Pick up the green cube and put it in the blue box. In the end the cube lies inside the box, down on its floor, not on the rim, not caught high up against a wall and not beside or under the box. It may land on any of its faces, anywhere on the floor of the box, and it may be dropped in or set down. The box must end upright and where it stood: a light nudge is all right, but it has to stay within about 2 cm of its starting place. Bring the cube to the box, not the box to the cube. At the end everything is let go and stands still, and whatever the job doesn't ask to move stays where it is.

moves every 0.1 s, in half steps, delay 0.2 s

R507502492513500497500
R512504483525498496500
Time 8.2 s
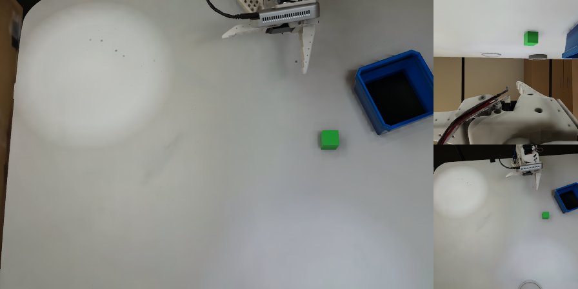C571 R525653328515531406599501516114

R515510478536498497486
R518514478540498496486
R523516477539498497475
R524518479540498499482
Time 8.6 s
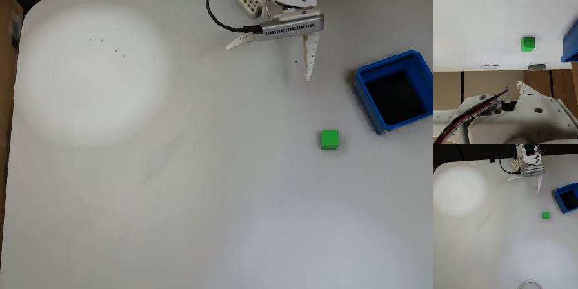C571 R527654324516550415599494515102

R524522479543500499473
R524522479541500501481
R524526479542500502475
R525524480541502503483
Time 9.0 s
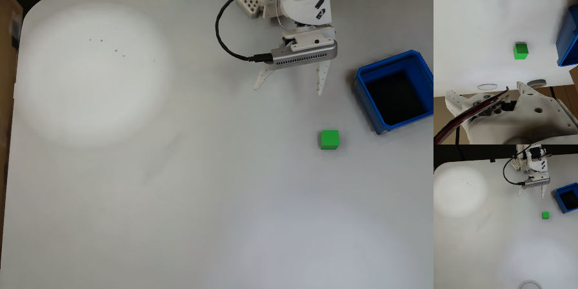C571 R531657319516571432599489512071

R528528480539502505482
R528528480538502506489
R526530482538502506494
R523526484531502506500
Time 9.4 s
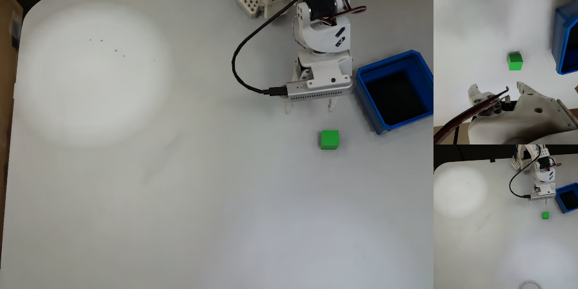C571 R536661315513588454599488505048

R520522489525502506500
R517520492519500505500
R515516493514500504500
R512514496512500503500
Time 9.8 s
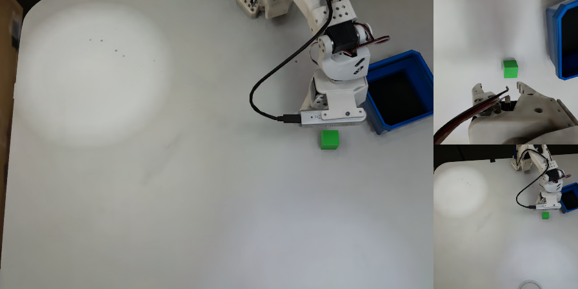C571 R539665312509595470600491501047

R512514496514500504500
R512514496514500504500
R512514496511500504500
R509510498508500504500
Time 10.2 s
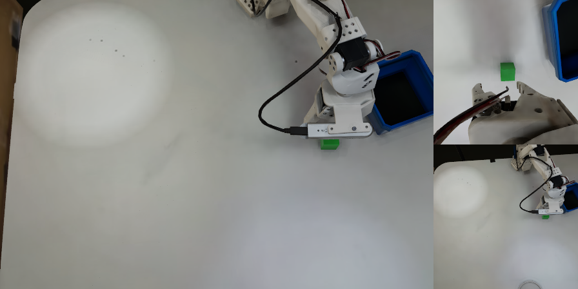C571 R541667311506598479600494499047

R506506501
R504504502
R504502502
R504502502
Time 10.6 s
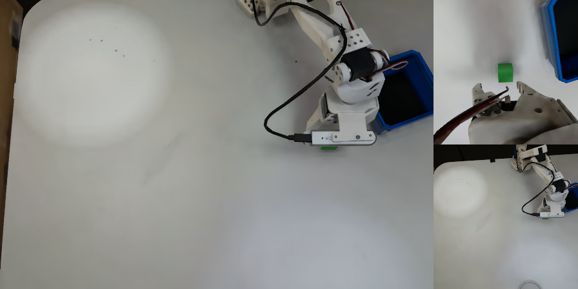C571 R542668310504598482600495498047

hold
hold
hold
hold
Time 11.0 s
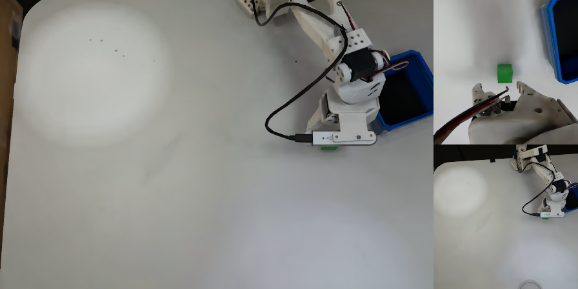C571 R542669310504598482600495499047

R502514499
R502526499
R500520500
R498518501
R500518497
R500518500
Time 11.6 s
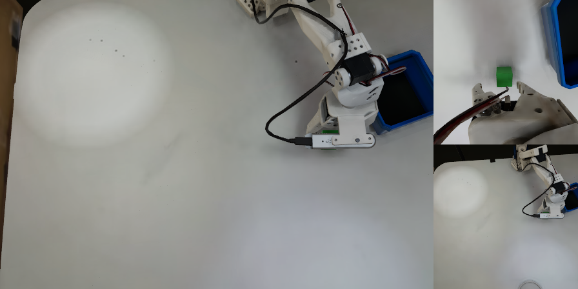C571 R542672310505598482600495499047

R500518503
R498518501
R498516501
R500514500
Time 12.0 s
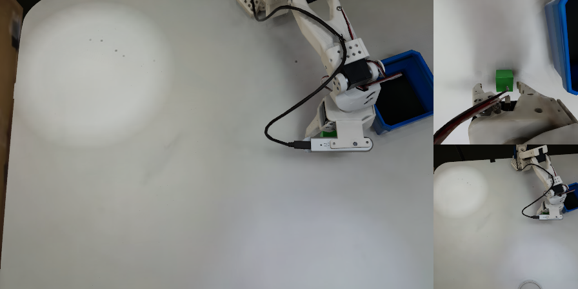C571 R542675310505598482600495499047

R498510501500500500460
R500506500500500500460
R500502500500500500466
R500502500500500500478
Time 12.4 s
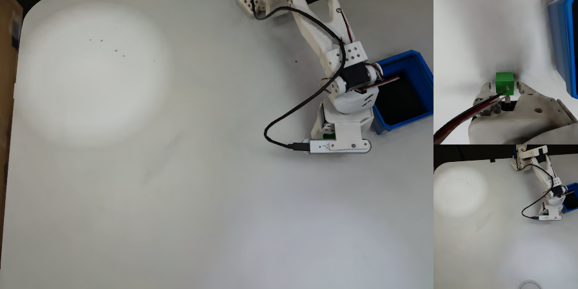C571 R542677310505598482600495499024

R500502500500500500478
R500502500500500500478
hold
hold
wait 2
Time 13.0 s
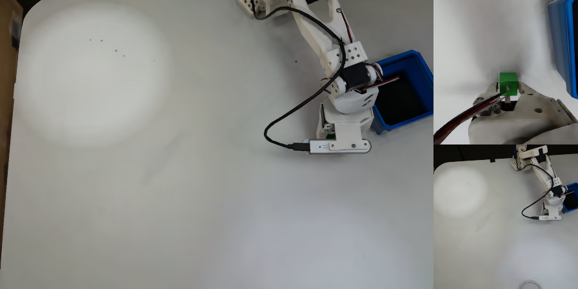C571 R543677310505598482600495499024

R502472503500498500490
R505440503
R523416513493490498490
R542404518485482494490
R552422527485476494490
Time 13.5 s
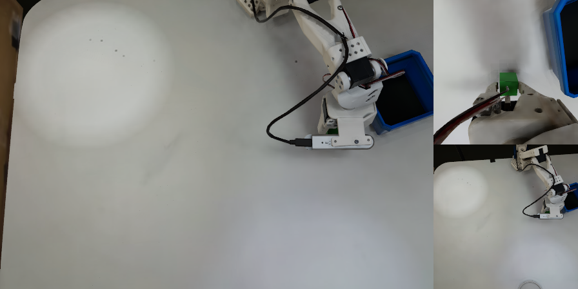C571 R544670312504599484600496501024

R558446531484474492490
R548462531489478493490
R547472534493476495490
R555480538495472497490
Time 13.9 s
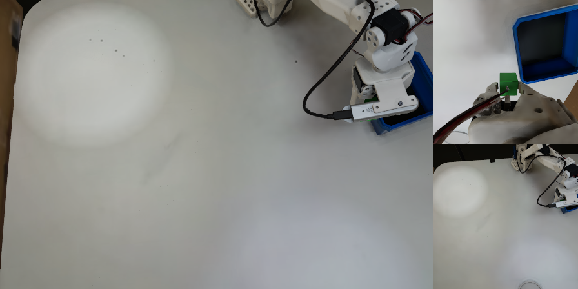C571 R555658317513596476598492519024

R549484536495474497490
R546502535500476500490
R551514536501474502490
R541514529501480502490
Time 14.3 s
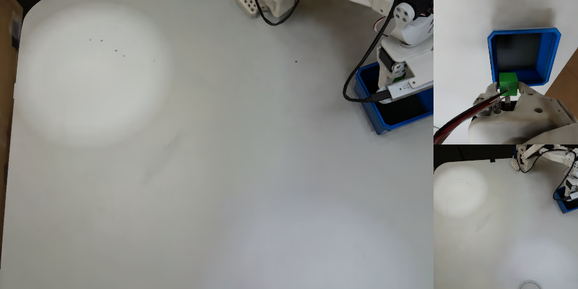C571 R565656324518596477593491535024

R521532514502490503490
R508544504502496503490
R499548506505498506490
R501530504
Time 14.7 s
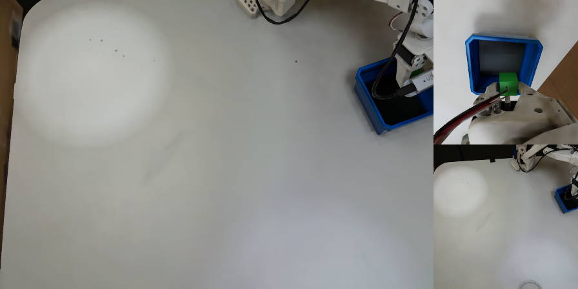C571 R571663328518596480590492544024

R501520502501498502490
R500520500
R500522500502500503490
R498518501
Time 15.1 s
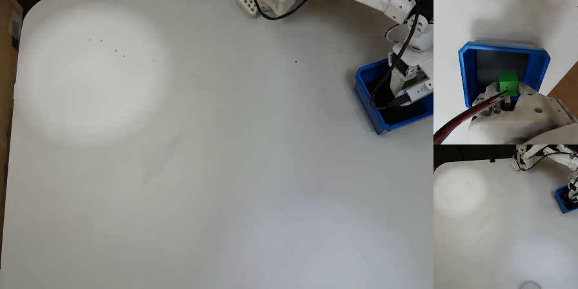C571 R571669328517597482589493544024

R502514499
R500512500
R498514501
R498514501501500502490
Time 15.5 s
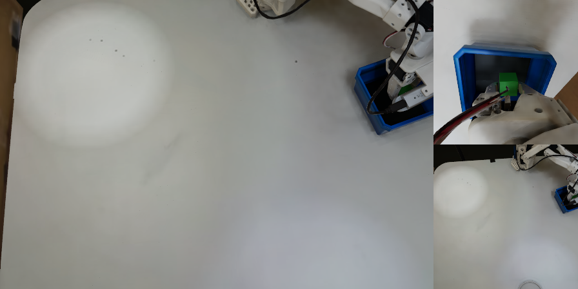C571 R571672328516597483589493544024

R500506500
hold
hold
hold
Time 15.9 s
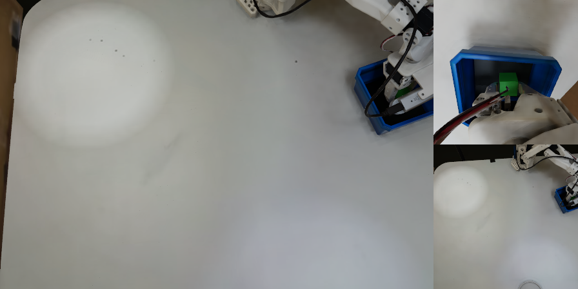C571 R571674328515598484589494544024

hold
R500500497500500500514
R502500499500498500511
R500500500500500500508
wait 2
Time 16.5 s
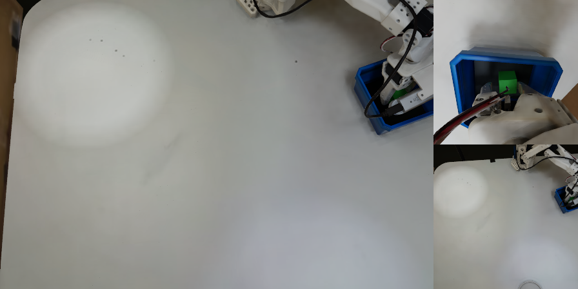C571 R571675328514598484589494544033

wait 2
R498478501
R501458504
R501444504498500497500
R498434504495500494500
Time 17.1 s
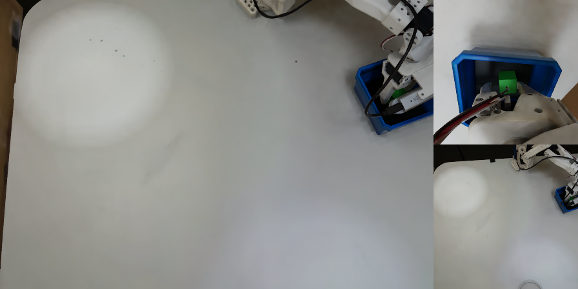C571 R570672329513598485590495544033

R495428507493500491513
R492424509491500489513
R495452507494500492508
R501480502
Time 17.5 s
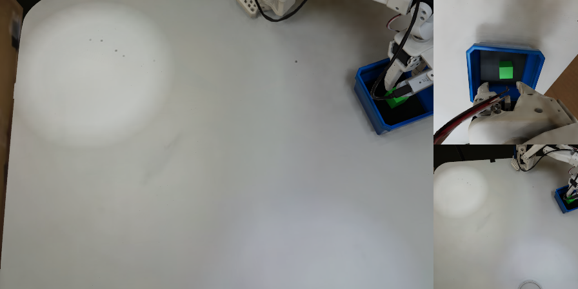C571 R569659330517597482589493544044

R500496503
R500498503
hold
R501496502
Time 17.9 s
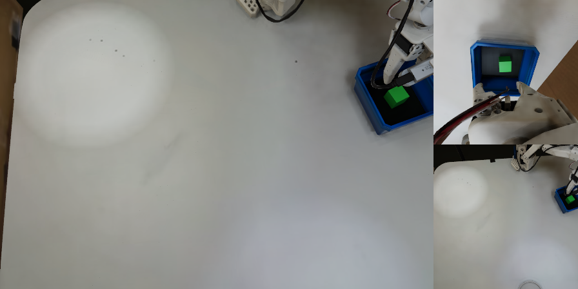C571 R569657330519596480589492545045

hold
hold
hold
hold
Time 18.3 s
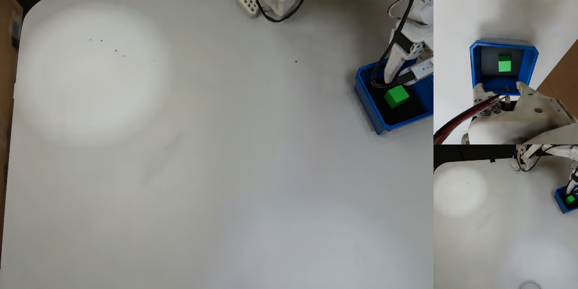C571 R569656330519596480589492545045

hold
hold
hold
hold
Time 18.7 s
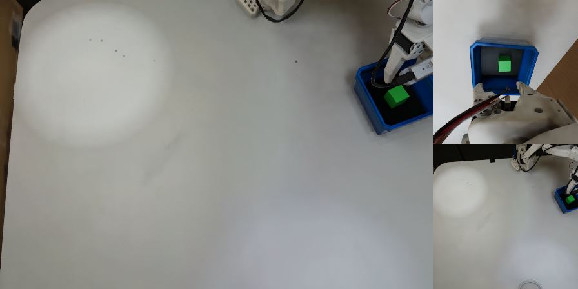C571 R569656330519596480589492545045

hold
hold
hold
hold
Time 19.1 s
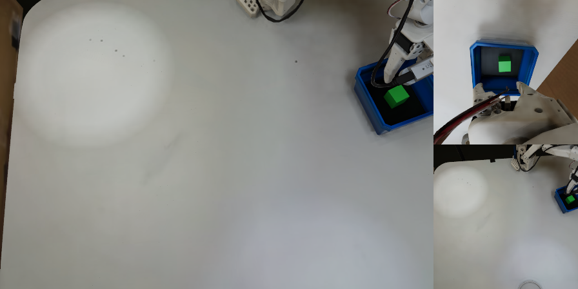C571 R569656330519596480589492545045

done
